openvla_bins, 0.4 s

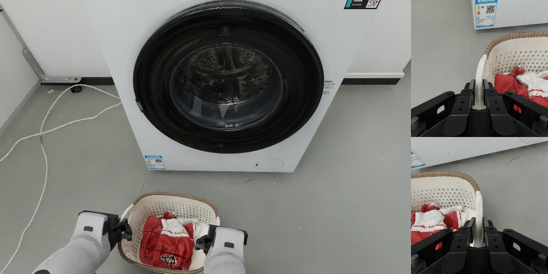R 34 294 735, -4 1 100, 98 19 3, 11. L -258 262 768, 9 -4 100, 99 11 -9, 11. Camera 934, -2 -62 -79

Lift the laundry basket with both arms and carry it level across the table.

128 128 128 129 128 128 1 128 128 128 128 129 128 0
